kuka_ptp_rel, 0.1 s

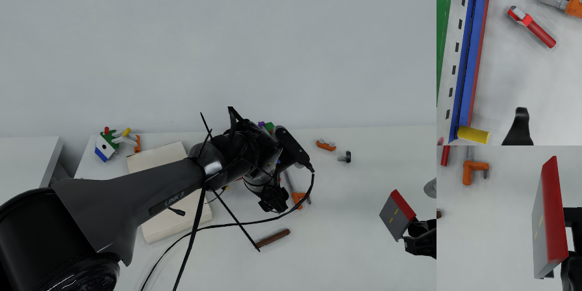R joints 5 51 -28 0 34 0, 231 -276 173, 60 5 -80, 8 -100 0, 11. L joints -45 120 -94 8 46 12, 360 -47 111, 36 -19 -91, -85 -48 -24, 61. Camera 37 36 585, 68 1 -73, -1 -100 -3

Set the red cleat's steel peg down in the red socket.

R: GRIP(0.0)
L: PTP_REL {A1 -0.55, A2 0.43, A3 -0.09, A4 1.53, A5 -0.30, A6 2.49}
L: GRIP(60.2)
